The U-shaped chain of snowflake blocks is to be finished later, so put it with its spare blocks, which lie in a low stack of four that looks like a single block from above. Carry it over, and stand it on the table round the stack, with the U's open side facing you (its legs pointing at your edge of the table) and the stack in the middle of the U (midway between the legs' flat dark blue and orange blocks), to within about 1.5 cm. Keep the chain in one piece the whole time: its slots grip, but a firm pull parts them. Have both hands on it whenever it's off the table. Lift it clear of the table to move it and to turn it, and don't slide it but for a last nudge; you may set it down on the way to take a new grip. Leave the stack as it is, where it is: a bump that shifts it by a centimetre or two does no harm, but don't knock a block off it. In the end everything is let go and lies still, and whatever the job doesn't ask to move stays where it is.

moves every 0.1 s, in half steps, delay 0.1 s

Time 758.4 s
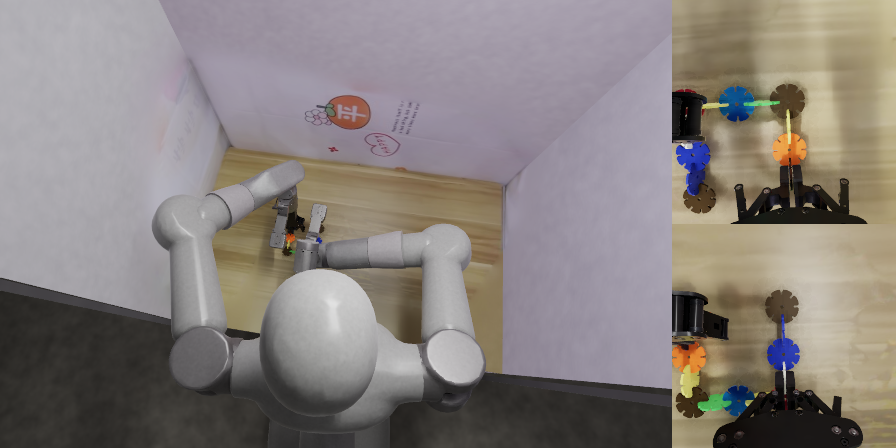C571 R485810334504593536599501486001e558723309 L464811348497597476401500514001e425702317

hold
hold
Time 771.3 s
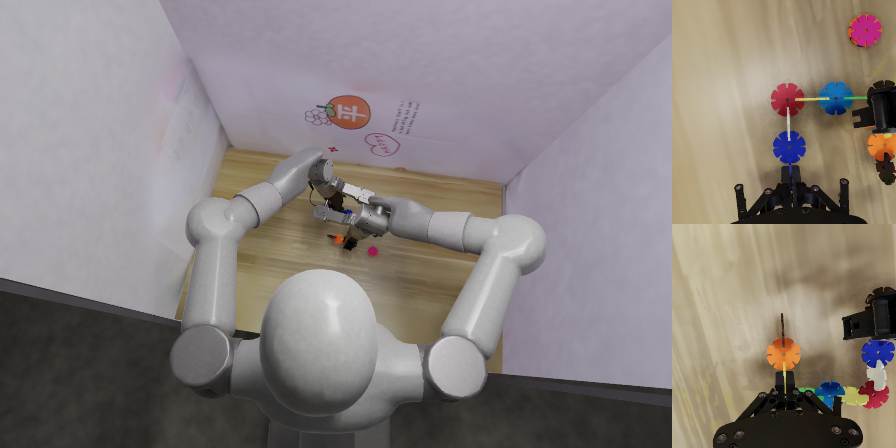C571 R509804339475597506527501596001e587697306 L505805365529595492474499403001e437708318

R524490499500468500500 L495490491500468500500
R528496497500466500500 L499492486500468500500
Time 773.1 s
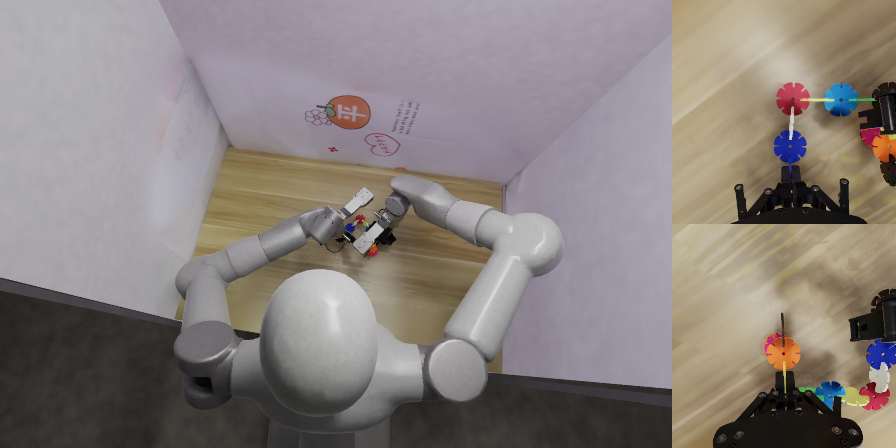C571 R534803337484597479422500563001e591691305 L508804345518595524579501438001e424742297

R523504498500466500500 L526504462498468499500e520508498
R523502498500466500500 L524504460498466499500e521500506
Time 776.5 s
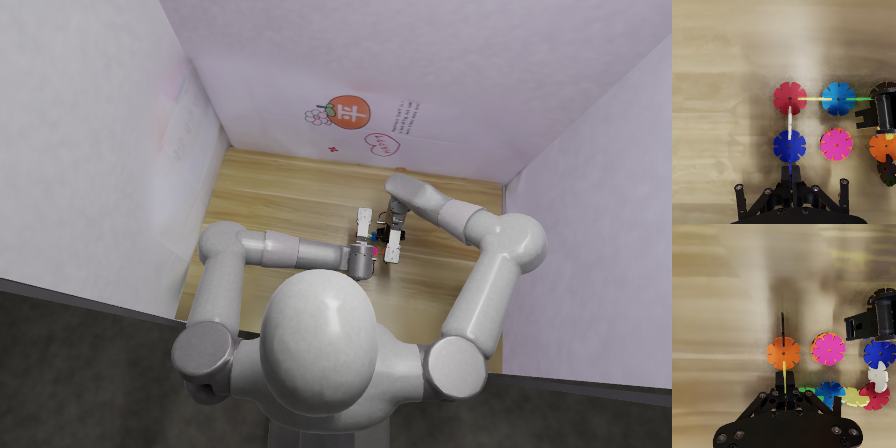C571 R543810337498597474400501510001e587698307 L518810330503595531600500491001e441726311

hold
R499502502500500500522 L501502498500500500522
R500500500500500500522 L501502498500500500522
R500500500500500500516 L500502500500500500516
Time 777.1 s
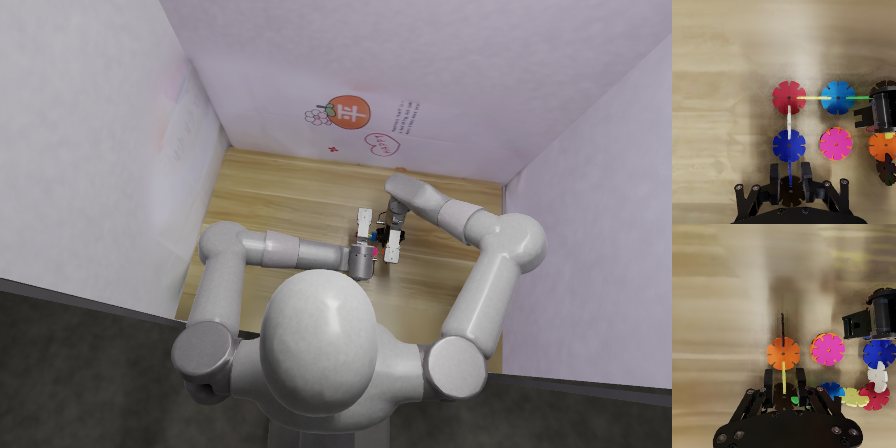C571 R543810337498597474400500510022e587698307 L518811330503595530600500492022e441727311

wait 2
R500488503 L500488497
R502478507 L499476492
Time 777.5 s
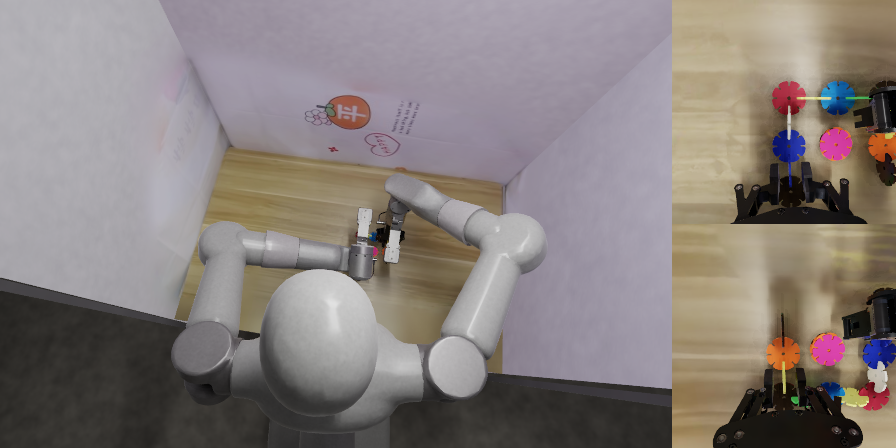C571 R543810337498597474400501510022e587698307 L518810329503595531600500491022e441726311

R501450514 L500448484
R502428520 L499428479
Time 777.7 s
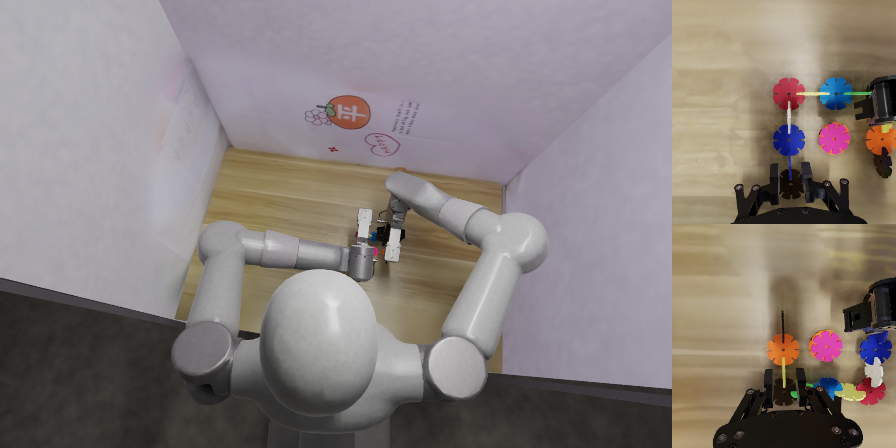C571 R543806337498596473400501510022e587695307 L518806327502595530600500492022e440724313

R503416528 L501418480
R502414530 L498414483
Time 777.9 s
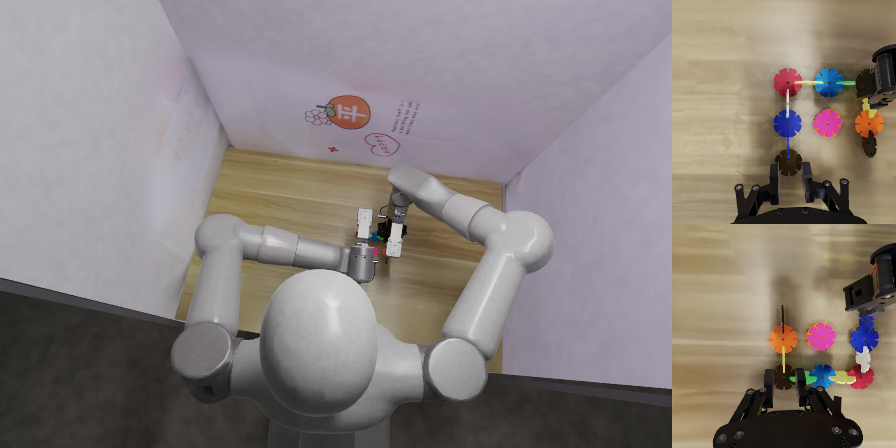C571 R543798339498596473400501510022e588691306 L518798325503596529600499492022e441716315

R499448520 L499446492
R500482510 L500480503
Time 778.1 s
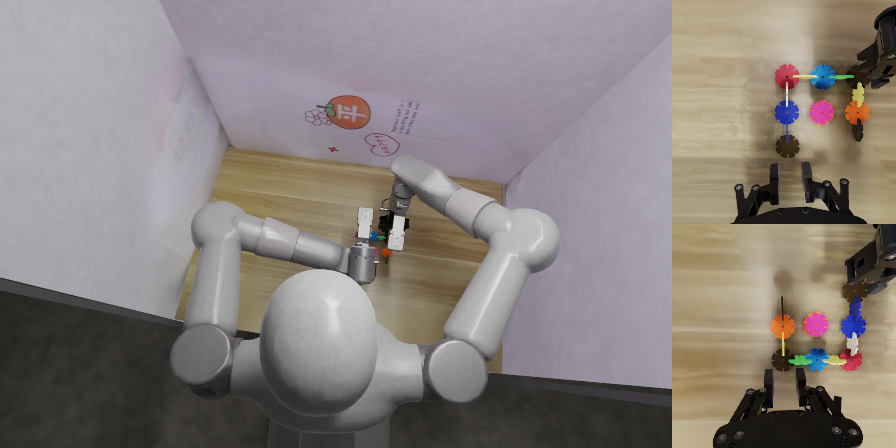C571 R543792342498597474400501510022e588688306 L518792324503595531600499492022e441710317

hold
hold
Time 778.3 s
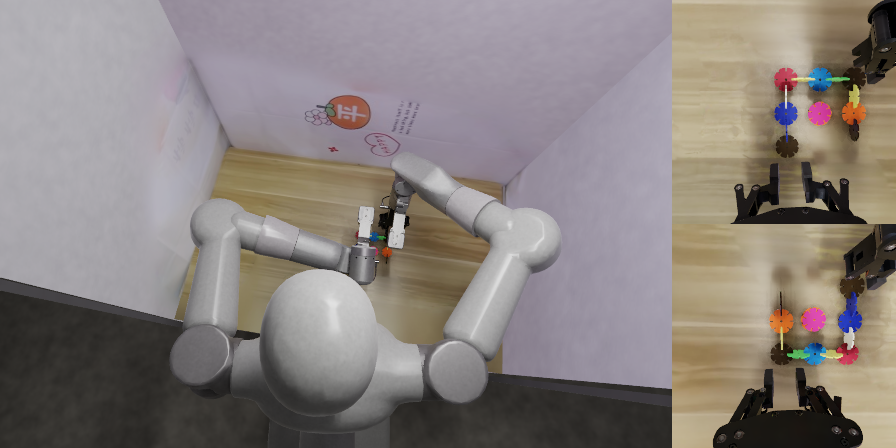C571 R543791342498597474400501510022e588688306 L518792324503595531600499492022e442709318

hold
hold
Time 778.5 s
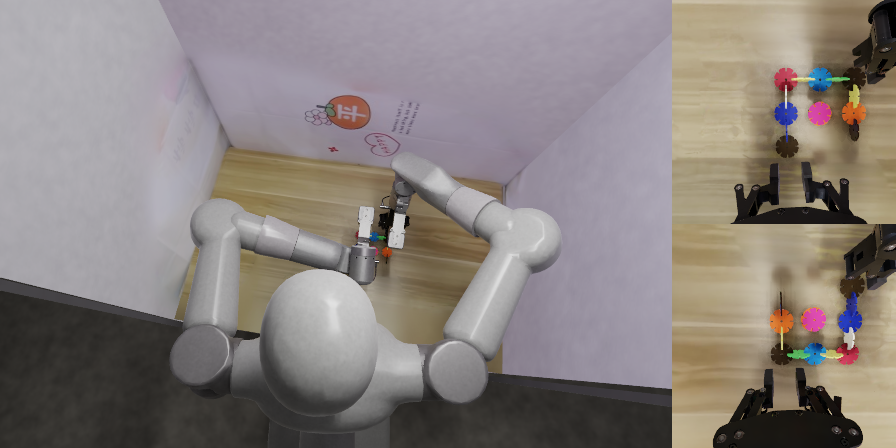C571 R543791342498597474400501510022e588688306 L518792324503595531600500492022e442709318

hold
hold
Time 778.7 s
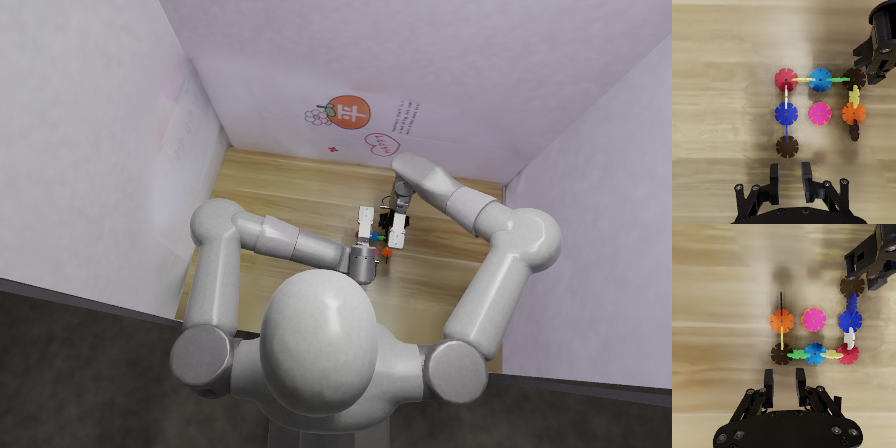C571 R543791342498597474400500510022e588687306 L518792324503595531600500492022e442709318

hold
hold
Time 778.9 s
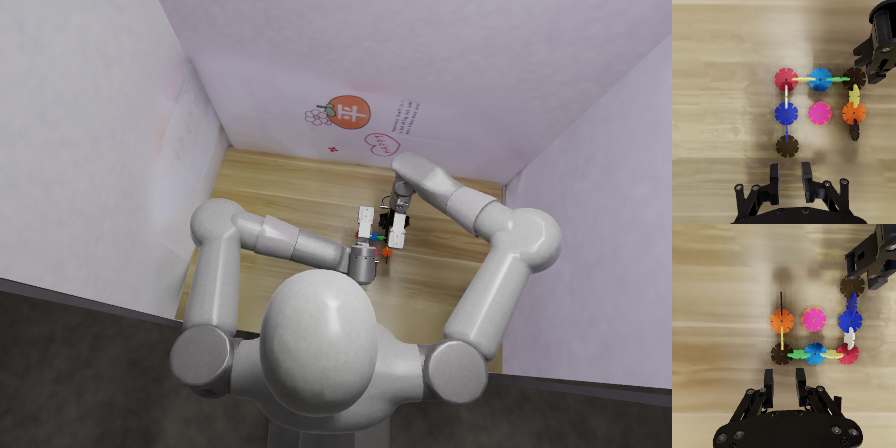C571 R543791342498597474400501510022e588687306 L518792324503595531600500491022e442709318

hold
hold
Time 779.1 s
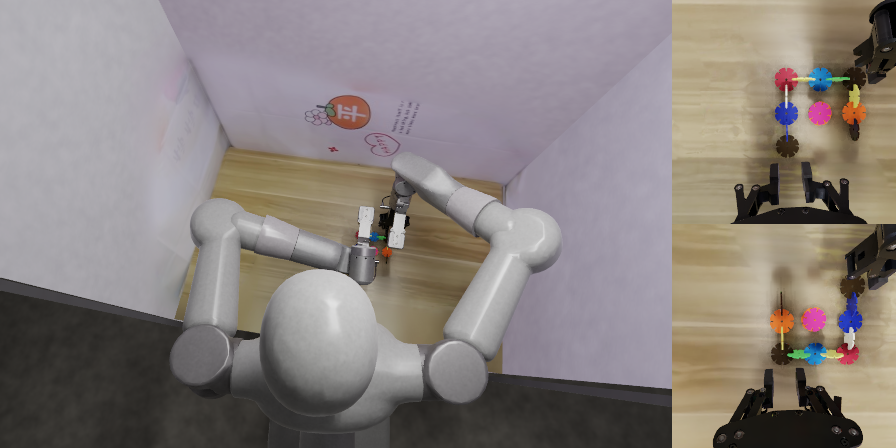C571 R543791342498597474400501510022e588687306 L518792324503595531600500491022e442709318

hold
hold
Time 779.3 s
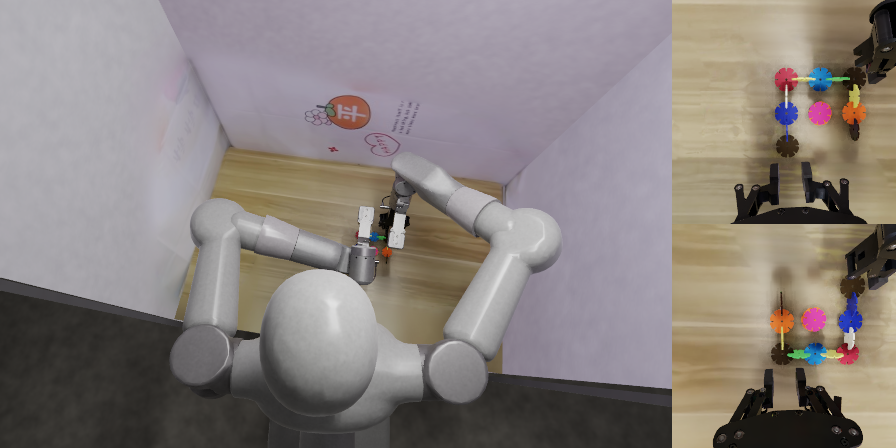C571 R543791342498597474400501510022e588687306 L518791324503595531600500491022e442709318

done
